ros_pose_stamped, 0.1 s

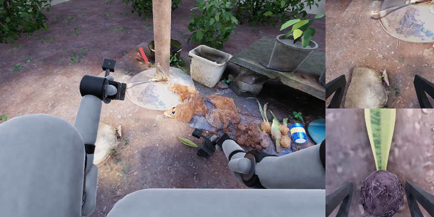R 516 -154 23, 21 31 -93, 82 -57 -1, 66. L 592 281 385, 75 12 -65, -1 -98 -20, 89. Base. Camera 66 60 820, 69 0 -72, 0 -100 0
right_pose: {position: {x: 0.5158, y: -0.1543, z: 0.0234}, orientation: {x: -0.870, y: -0.454, z: -0.169, w: 0.093}}
right_gripper: {position: 0.0664}
left_pose: {position: {x: 0.5919, y: 0.2806, z: 0.3852}, orientation: {x: -0.907, y: 0.048, z: -0.409, w: 0.090}}
left_gripper: {position: 0.0889}
base: {forward: 0.0000, left: 0.0000, turn_left: 0.000}

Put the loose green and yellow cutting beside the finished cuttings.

right_pose: {position: {x: 0.5146, y: -0.1492, z: 0.0237}, orientation: {x: -0.868, y: -0.459, z: -0.163, w: 0.097}}
right_gripper: {position: 0.0537}
left_pose: {position: {x: 0.5927, y: 0.2806, z: 0.3891}, orientation: {x: -0.906, y: 0.048, z: -0.410, w: 0.091}}
base: {forward: 0.0000, left: -0.0001, turn_left: 0.000}
